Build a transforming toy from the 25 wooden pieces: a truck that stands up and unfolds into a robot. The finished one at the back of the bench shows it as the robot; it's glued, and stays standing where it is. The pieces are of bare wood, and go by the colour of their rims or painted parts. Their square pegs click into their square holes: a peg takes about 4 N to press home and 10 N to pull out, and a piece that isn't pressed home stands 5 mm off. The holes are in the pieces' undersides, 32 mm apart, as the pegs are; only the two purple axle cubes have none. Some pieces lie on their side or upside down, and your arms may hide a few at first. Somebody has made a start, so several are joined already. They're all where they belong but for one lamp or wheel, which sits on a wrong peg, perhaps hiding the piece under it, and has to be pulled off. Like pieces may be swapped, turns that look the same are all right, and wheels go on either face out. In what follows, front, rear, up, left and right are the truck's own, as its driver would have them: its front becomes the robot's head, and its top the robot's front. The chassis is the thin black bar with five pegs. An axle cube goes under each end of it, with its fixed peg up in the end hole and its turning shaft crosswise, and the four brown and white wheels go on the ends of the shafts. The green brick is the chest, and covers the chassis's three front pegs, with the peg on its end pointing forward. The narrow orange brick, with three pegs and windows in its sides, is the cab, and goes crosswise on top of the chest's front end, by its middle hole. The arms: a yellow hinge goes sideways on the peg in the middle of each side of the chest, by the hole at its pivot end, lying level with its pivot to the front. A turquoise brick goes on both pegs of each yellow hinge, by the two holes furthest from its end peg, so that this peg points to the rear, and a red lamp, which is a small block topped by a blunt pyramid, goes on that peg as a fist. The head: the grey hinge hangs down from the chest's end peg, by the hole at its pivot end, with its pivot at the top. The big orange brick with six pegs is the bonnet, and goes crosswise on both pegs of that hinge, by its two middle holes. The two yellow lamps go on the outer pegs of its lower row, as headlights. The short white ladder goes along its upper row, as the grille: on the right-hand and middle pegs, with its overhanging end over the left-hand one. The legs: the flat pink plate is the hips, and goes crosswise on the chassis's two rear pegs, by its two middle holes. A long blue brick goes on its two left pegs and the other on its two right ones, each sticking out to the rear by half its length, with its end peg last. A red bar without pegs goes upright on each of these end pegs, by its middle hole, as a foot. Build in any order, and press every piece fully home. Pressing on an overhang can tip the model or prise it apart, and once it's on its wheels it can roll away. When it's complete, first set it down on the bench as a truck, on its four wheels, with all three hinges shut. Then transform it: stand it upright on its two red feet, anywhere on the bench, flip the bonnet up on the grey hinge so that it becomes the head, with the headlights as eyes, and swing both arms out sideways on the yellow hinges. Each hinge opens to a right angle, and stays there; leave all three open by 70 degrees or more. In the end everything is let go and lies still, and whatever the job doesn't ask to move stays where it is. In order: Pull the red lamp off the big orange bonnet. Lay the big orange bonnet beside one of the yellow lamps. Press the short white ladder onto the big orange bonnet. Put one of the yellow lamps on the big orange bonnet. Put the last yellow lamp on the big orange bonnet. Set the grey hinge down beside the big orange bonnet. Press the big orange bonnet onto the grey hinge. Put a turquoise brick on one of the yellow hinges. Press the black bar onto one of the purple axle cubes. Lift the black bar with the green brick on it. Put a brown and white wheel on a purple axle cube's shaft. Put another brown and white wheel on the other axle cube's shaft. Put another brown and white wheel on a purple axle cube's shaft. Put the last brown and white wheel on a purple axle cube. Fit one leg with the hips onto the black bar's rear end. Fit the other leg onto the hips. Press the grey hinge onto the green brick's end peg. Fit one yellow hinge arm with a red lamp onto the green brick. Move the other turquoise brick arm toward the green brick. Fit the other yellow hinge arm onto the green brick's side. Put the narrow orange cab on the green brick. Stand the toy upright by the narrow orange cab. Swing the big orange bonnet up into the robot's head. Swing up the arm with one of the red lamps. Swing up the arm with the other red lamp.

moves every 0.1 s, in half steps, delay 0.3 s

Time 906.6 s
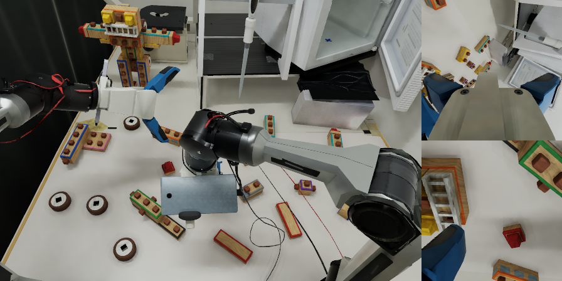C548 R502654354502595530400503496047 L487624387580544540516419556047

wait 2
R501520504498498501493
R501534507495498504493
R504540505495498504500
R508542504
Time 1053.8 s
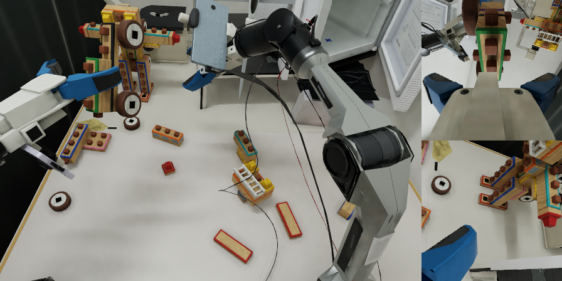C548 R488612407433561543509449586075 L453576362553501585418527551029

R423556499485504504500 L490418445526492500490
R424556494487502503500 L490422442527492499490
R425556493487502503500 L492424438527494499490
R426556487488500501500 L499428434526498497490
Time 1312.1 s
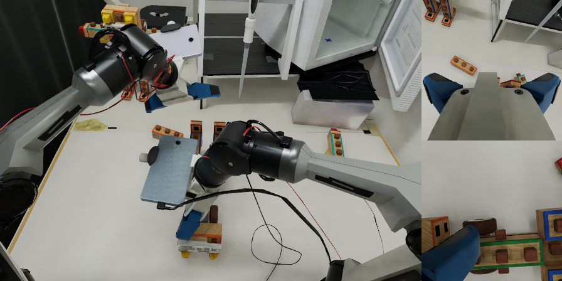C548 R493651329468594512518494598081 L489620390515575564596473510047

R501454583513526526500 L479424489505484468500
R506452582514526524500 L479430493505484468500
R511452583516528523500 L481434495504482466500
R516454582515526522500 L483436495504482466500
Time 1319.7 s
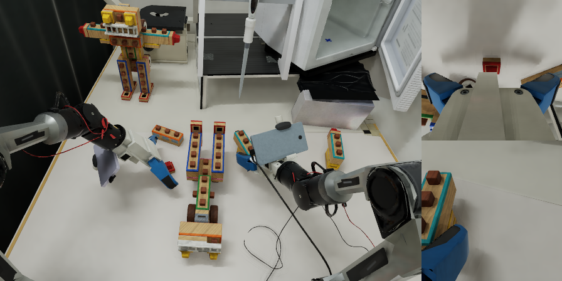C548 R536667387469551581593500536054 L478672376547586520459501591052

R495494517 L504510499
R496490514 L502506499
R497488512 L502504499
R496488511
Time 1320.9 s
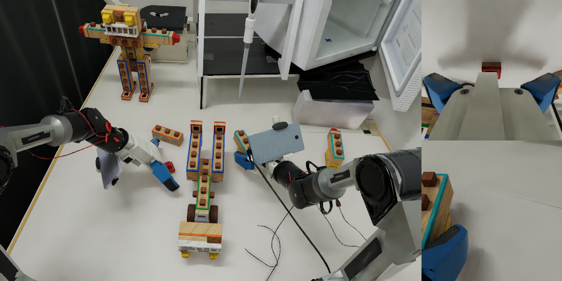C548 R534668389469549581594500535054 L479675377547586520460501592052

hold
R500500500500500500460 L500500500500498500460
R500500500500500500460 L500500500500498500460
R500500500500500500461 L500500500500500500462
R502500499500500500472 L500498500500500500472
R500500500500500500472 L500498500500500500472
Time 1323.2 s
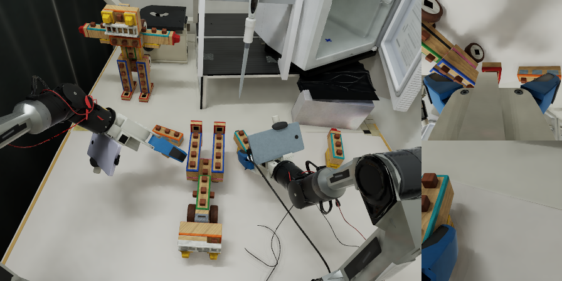C548 R534668390469549581594500535029 L480654377559579517434535567029

R488422517523484490490 L508450494483480478490
R488424517527482486490 L511448494481480476490
R488422517530480484490 L513448490479480473490
R484410518537476479490 L516444488475476469490
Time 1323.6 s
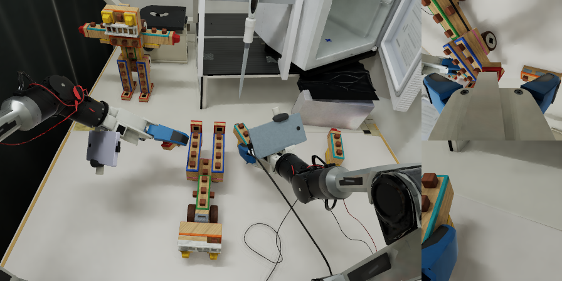C548 R534659391467547582592495540029 L482645376567573516431553549029

R479400519541472478490 L519444485474476467490
R476400514544470478490 L520450484474476467490
R473404508544470478490 L522452485471476467490
R470408501543470477490 L520456487473476465490
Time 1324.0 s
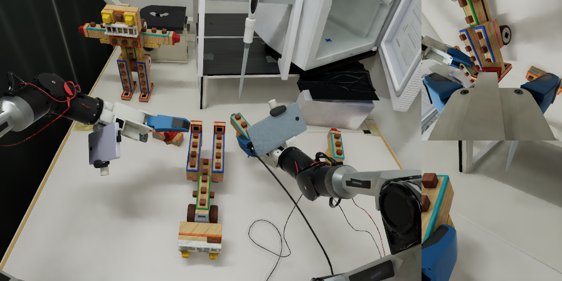C548 R532651392462540583585481548029 L484639375574565518434567533029

R471412495541470475490 L520458490473474465490
R469416489541470475490 L517460492474474467490
R468420485540468476490 L512460499474474467490
R467424478540468476490 L510460503475474469490
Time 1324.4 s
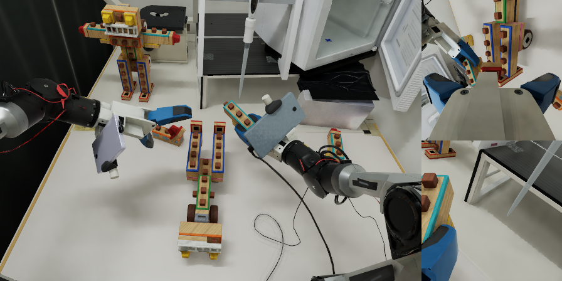C548 R528642394453530583575464555029 L487633374581556519442580514029

R466428473539468475490 L507462505475472469490
R466436466539468475490 L504464505474472467490
R466442463537468473490 L502466506474474467490
R468448456537466473490 L498466507474474467490
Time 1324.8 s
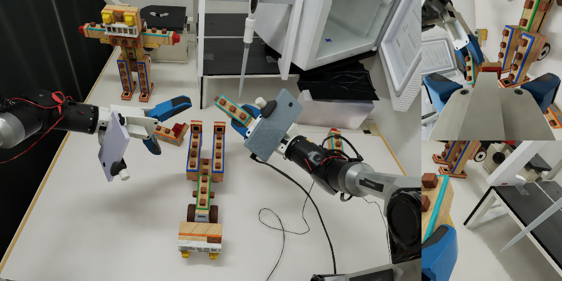C548 R523632391441521578557442559029 L490628372587543523458590490029

R469454454535466473490 L496466508474474467490
R472462451533468474490 L492470509475474469490
R476470453530472477490 L492472509479478473490
R482474461525476480490 L489476509483482478490
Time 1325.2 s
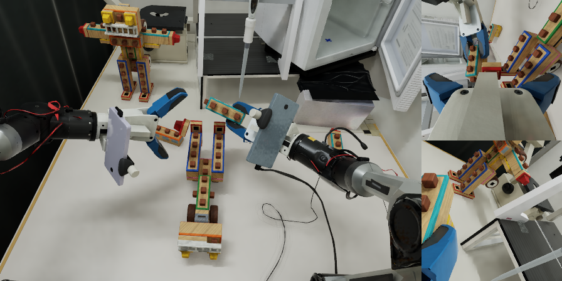C548 R518627386431518570539428557029 L491625372590534529474593473029

R487478467522480483490 L492480506492488486490
R492480473517484486490 L494484505497494492490
R495482478516488488490 L494486505
R497482480514490489490 L495488504
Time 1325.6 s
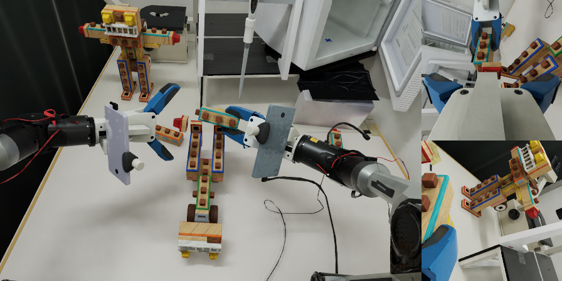C548 R514624378422518559519417552029 L491623372590525537493590456029

R496482482514490489490 L497488502
R496484482515490490490 L497488502
R499484486514492492490 L497488502
R501482492511494494490 L498488501
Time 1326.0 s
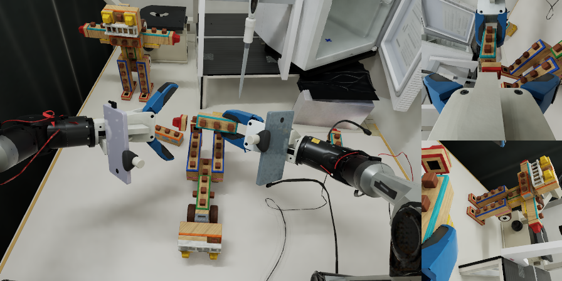C548 R512624374418521554511414549029 L490622373589524538495589454029

R502484496509498495490 L500490500
R502482499509500498490 L502492499
R503482500507500499490 L502494499
R503484500507500499490 L503496498
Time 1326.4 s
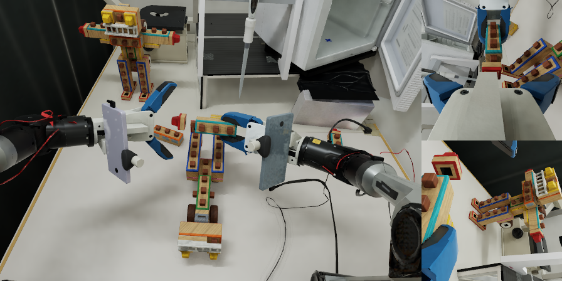C548 R512624372417522551505412547029 L490622373589524539496589455029

R501486502 L502496499
R501490502
R501494502
hold
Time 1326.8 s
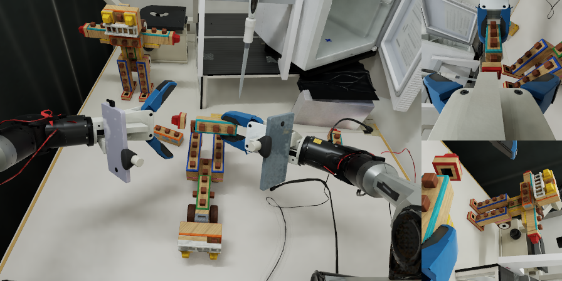C548 R512623372417521551505411545029 L490621373589523539496589455029

hold
hold
R495498504
R489498506497500500490
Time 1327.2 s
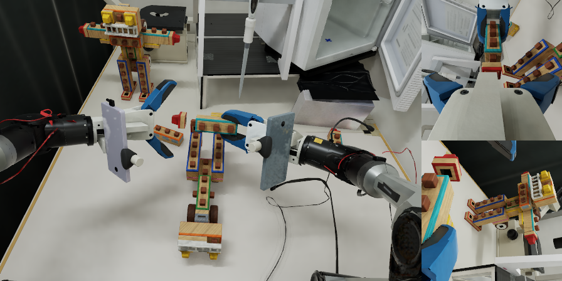C548 R512622372417520551505410544029 L490621373589523539496589455029

R485500507
R487502510
R495508509494504499490
R499508508494504499490
R503510508494504499490
R502508506
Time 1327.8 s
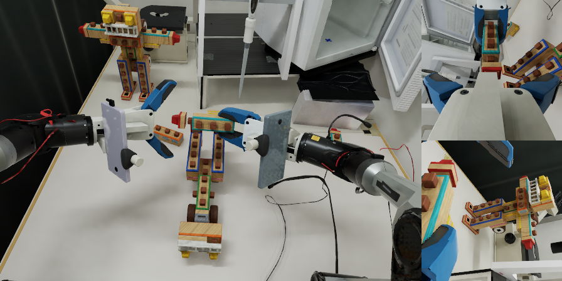C548 R510621372416520550504410542029 L490621373589523539496589455029

R502508506
R502508506
R502506506
R502504503
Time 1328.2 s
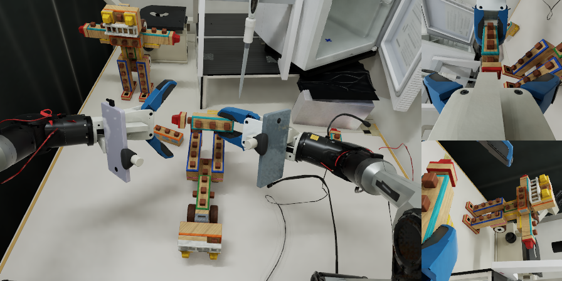C548 R510621373416521551504410543029 L490621373589523539496589455029

hold
hold
hold
R493502501
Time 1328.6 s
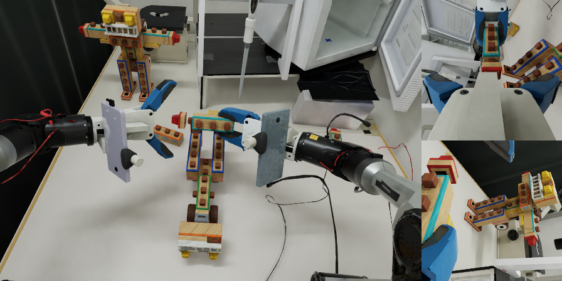C548 R510622373417522551504410544029 L490621373589523539496589455029

R488502501
R483502501
R486502501
R490502500
R494500499
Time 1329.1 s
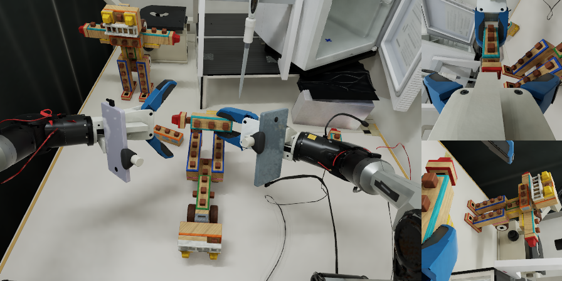C548 R509622373417522551504411545029 L490621373589523539497589455029

hold
hold
hold
R485498491501496502490 L511498489502504499490
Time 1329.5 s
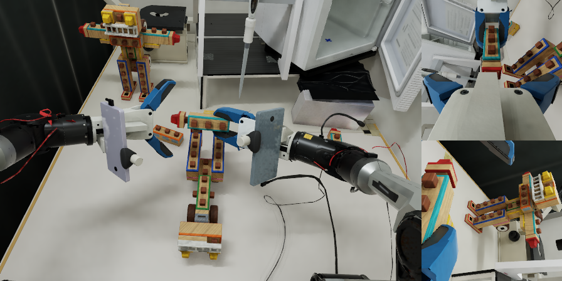C548 R507622374417522552505411545029 L489621374589523539497589455029

R472494484500492503490 L521496478500508497490
R468492479500490503490 L526494472499512496490
R465490474499488506490 L534492463498514494490
R466490473499488506490 L536492462498514494490
R468490472501488504490 L535494460498516494490
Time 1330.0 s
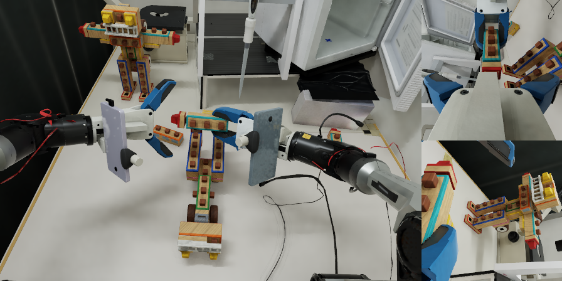C548 R506622374417522552504411545029 L489621373589523539496590456029

R469492471501486504490 L535494460499516496490
R469490471501486504490 L536494459499516496490
R481494479500490503490 L525498470499512498490
R490498487500494503490 L515500480499508498490
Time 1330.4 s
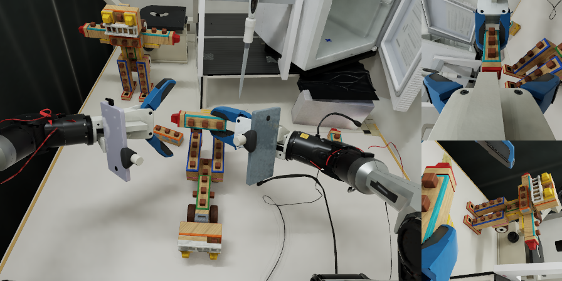C548 R506621374417522552505411545029 L489620374589522539497590456029

R493498491498496501490 L512500486499506498490
R499500493 L507502492500502500490
R503502498500498500490 L502504496
R506502498500500500490 L497504500498500501490
R508504501 L494506505500496503490
R508504501499502498490 L494506505
R511506504 L490508510
R515508506 L486510514500494503490
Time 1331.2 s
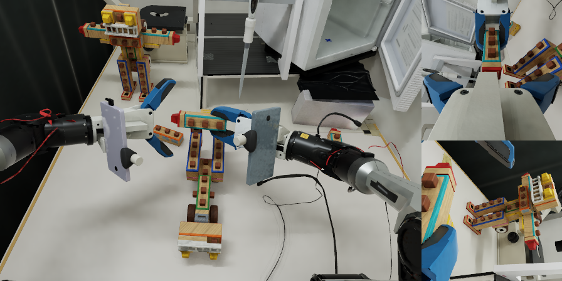C548 R506621374417522552505411545029 L489620374589522539497590456029

R517508509499504498490 L482510516501492504490
R516508508 L484510515500492503490
R515508509 L485510517500492503490
R515510509 L484510515500492503490
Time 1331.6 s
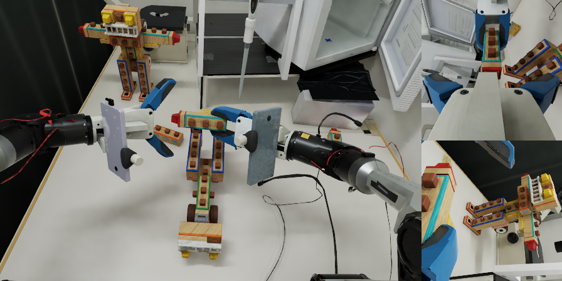C548 R506621374417521552505411545029 L490620373589522539497590456029

R515508509 L484510515500492503490
R515510509 L485510517500492503490
R515508509 L485510517500492503490
R515508509 L484510515500492503490
R513508507 L487510513500494503490
R512508509498506497490 L487508513500494503490
R512506509499506498490 L487508513500494503490
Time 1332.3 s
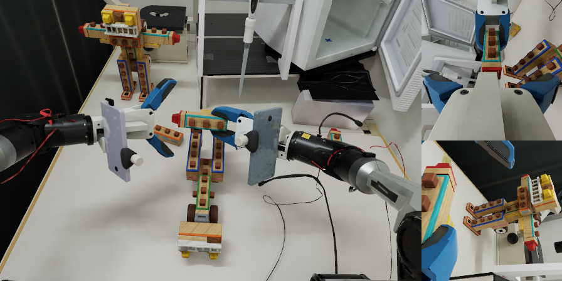C548 R506621374417521551505411545029 L490620373589522539497590456029

R512506509 L487506513500494503490
R508506507 L487506513500494503490
R509506508 L487506513500494503490
R509506508 L487506513500494503490
R509506508 L487506513500494503490
R509506508 L487506513500494503490
R509506508 L487506513500494503490
R509506508 L487506513500494503490
R509506508 L487506513500494503490
R509506508 L487506513500494503490
R500504503499502498490 L495504504498498501525
R490500497500500500490 L505502493500502500525
R489500496 L505500493500502500520
R478492485500492503490 L521494476500510497500
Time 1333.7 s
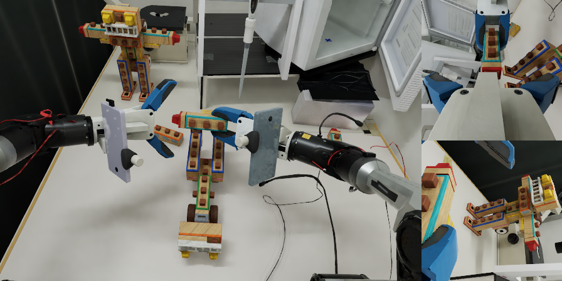C548 R506621374417521551505411545029 L490620373589522539497590456031

R473490478501490504490 L528490471499514496500
R471490477501488504490 L528490471499514496500
R489478489505494503490 L509478463499512496500
R506466501510500503490 L490466455499514496500
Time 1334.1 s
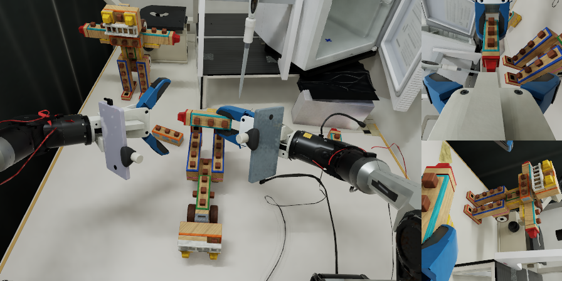C548 R509623376420523555505411545029 L486622377586524544497590456053

R527452512516508500490 L493484439491518502500
R540438519519512498490 L507506425486524508500
R538436519520510497490 L519518424483526511500
R530426519523510494490 L527532421481528515500
R522420518525508490490 L531544420479528519500
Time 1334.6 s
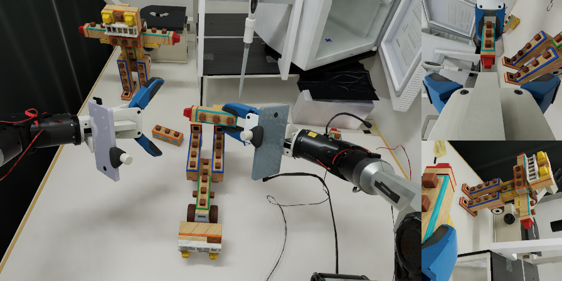C548 R514621379423522560507410543029 L483620373587526542495589455053

R511426511524506491490 L530540428481526518500
R475456494515494493490 L529544424482526522500
R443486479506484495490 L525548419481526525500
R437496475503482498490 L523540429483524521500
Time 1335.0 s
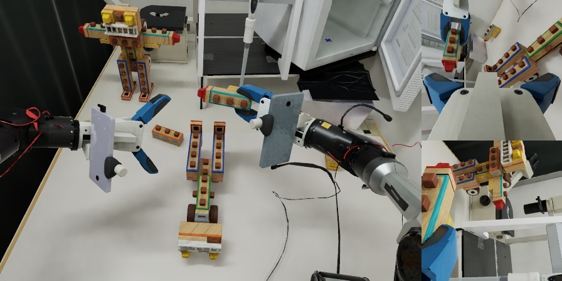C548 R521611384429517569508405532029 L484627363588538530482583447053

R453494479502486499490 L516540424484524525500
R470492488502490499490 L511544417485524530500
R481492492503494500490 L508534430489520524500
R481494492503494500490 L499534427491520527500
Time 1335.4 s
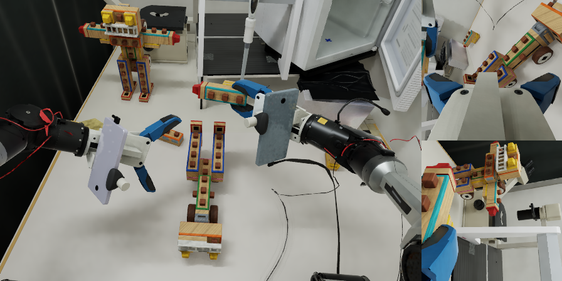C548 R517608383427517567504404529029 L487635354584551518466575443053

R481496489502492499490 L492534425493520533500
R483496491500494500490 L482534422497520541500
R485494491 L473534427500518546500
R487496493 L465532439504516548500
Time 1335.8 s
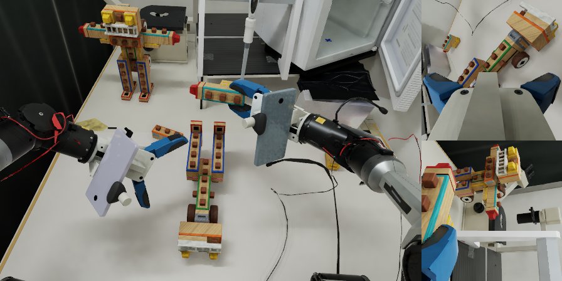C548 R516608383427517566504404529029 L487641345576564508450566444053

R493496495 L460532450506514546500
R498498497 L460534465509510547500
L459534477509508547500
L463536488510508548500
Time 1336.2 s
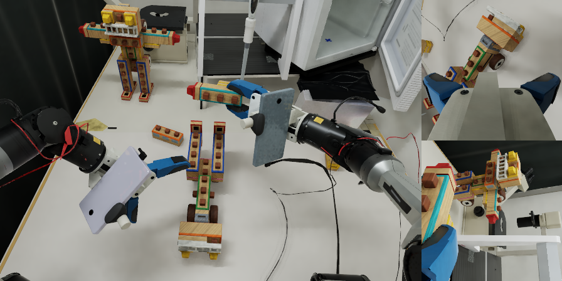C548 R514608382426517565503404529029 L483647336559580504431553451053

L468540498511508550500
L475546504511508550500
L479550509512506551500
L487544516517508548500
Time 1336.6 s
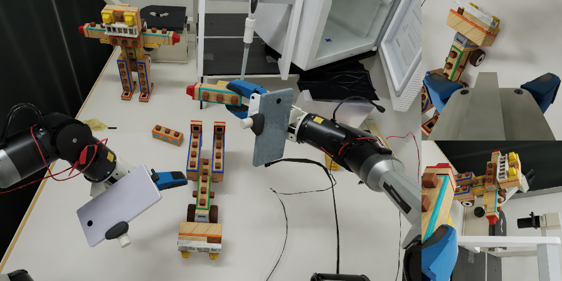C548 R514608382426517565503404529029 L477652333538592507417538459053

L492538519521508547500
L509516524528510539500
L523498525535510531500
L534466521538506513500
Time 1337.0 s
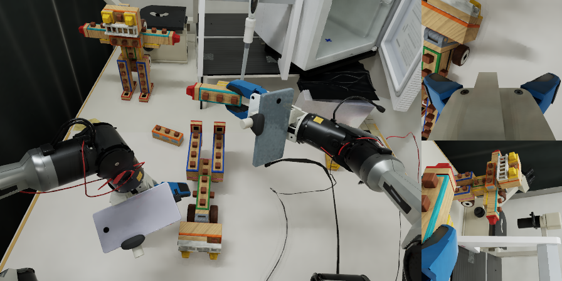C548 R514608382426517565503404529029 L475660334515598514408519466053

L538442516537504499500
L531444511528500493500
L529432508523500484500
L528420503522500480500
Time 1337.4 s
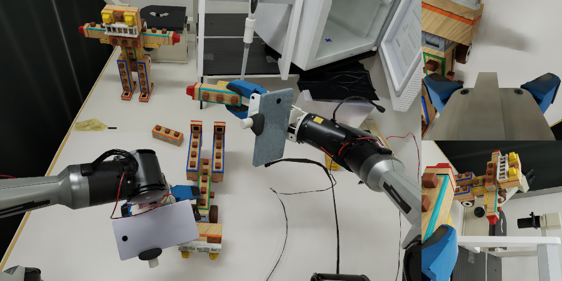C548 R514608382426517565503404529029 L480659338505595531404513475053

L527418502521500478500
L536424510522504485500
L546430517524508491500
L548438519522510495500
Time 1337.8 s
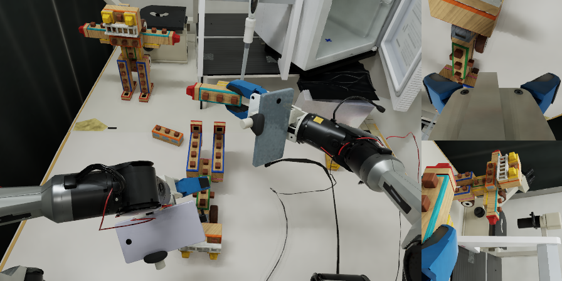C548 R514608382426517565503404529029 L486649339514590542405525479053

L552476518523512513500
L559512517524514527500
L546544500524514534500
L526552487522510534500
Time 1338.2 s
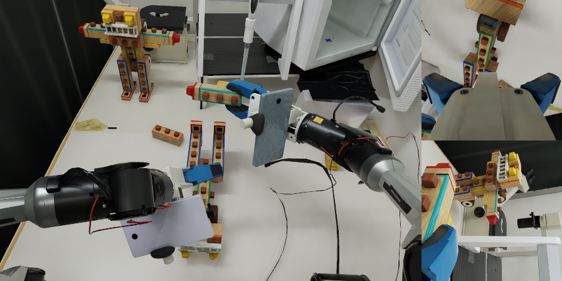C548 R514608382426517565503404529029 L493639341522584550407533486053

L511546479519506528500
L502532486515502522500
L493526488515500519500
L490522487515500516500
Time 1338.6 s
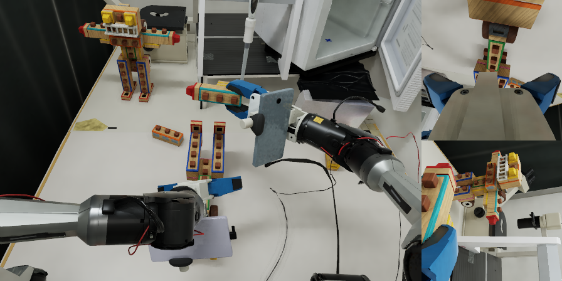C548 R514608382426517565503404529029 L503644341516580558402520499053

L490522487515500516500
L490518490514500514500
L488514491513500513500
L488512494513500513500
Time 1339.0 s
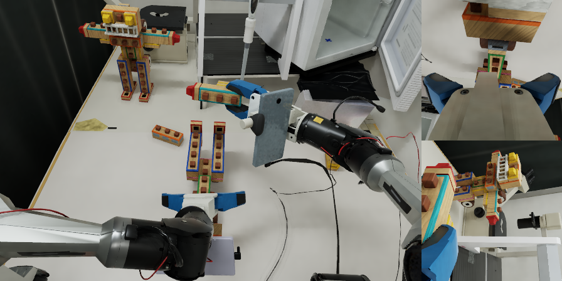C548 R514608382426517564503404529029 L504649338512578562401513503053

L488512494513500513500
L488512494513498513500
L488506497513498510500
L487502500511498507500
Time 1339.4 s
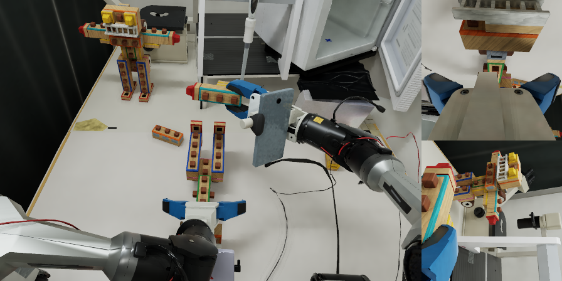C548 R514608382426517565503404529029 L504652336510576564400508505053

L487498503508498507500
L488496504508496507500
L490494503508496507500
L490494503507496505500
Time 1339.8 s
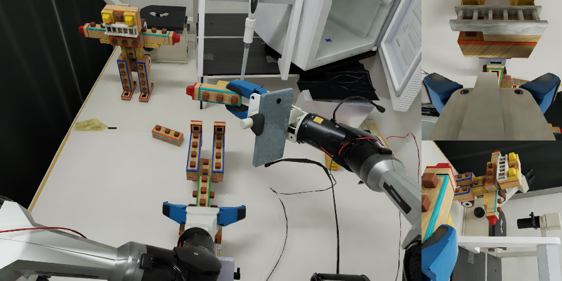C548 R514608382426517565503404529029 L504654335508575566400506506053

L492494503505498503500
L497494502
hold
hold
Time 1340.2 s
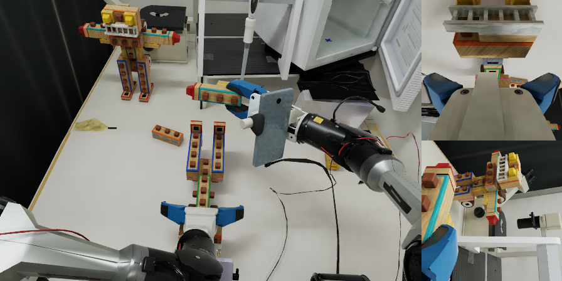C548 R514608382426517565503404529029 L503654335506574567400503506053

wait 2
L499512506497500500500
L497522510
L499528511494500499500
L500532510494500499500
L503526508494502499500
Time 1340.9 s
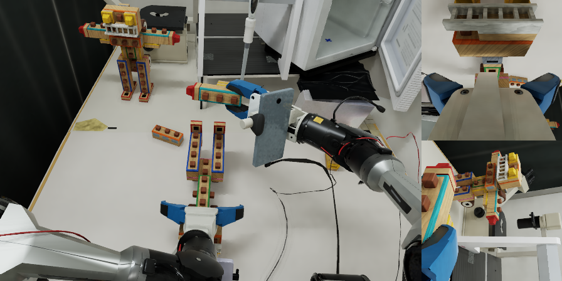C548 R514608382426517565503404529029 L503654335506573568400503505053

L504524505
L504524505
L505526506
L505528506
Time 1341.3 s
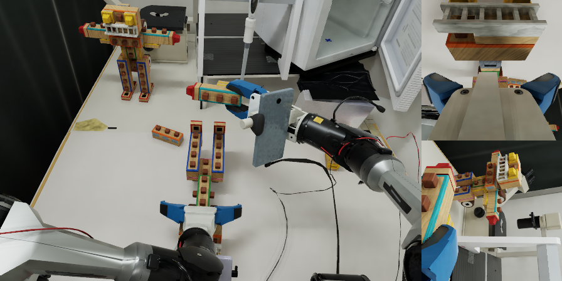C548 R514608382426517565503404529029 L502657337505574567400502504053

L507524505
L505518503
L504514502
L503512500
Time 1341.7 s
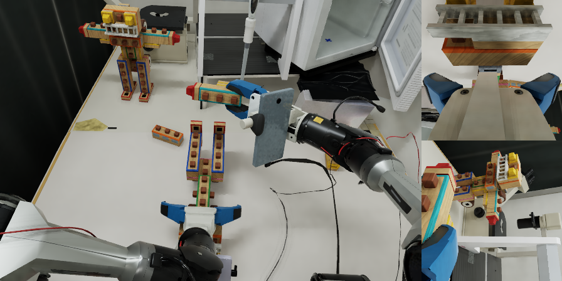C548 R514608382426517565503404529029 L502659338505574567400502505053

L503512500
L503512500
L502508499
L502504499
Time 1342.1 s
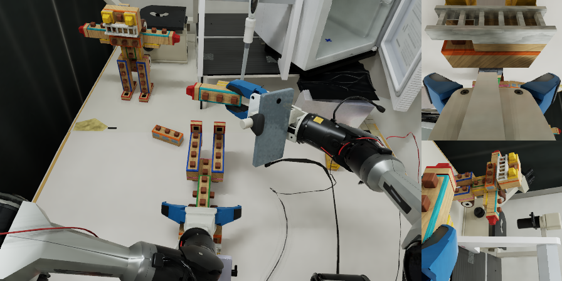C548 R514608382426517565503404529029 L502660338505574567400502505053

hold
hold
hold
R507492522515502493490 L500500500500500500460
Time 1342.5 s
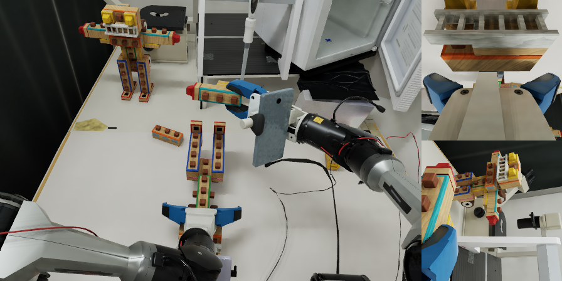C548 R514608382426517564503404529029 L503661338506575566400503505053

R516482543530506487490 L500500500500500500460
R526478559541510481490 L498500501500500500462
R533476571544514481490 L498500501499500498471
R537476573542516479490 L498490504493500501471
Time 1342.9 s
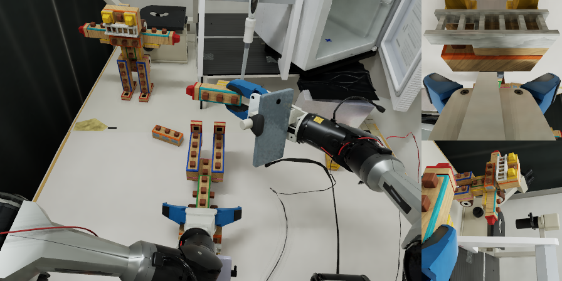C548 R514607383426516565501403525029 L503661338506575566400503505034

R538476572541518478490 L499482508487500500471
R539474566541520478490 L496476514482502499490
R540472560541520478490 L494472515480502498490
R538466552540522479490 L489474521482504496490
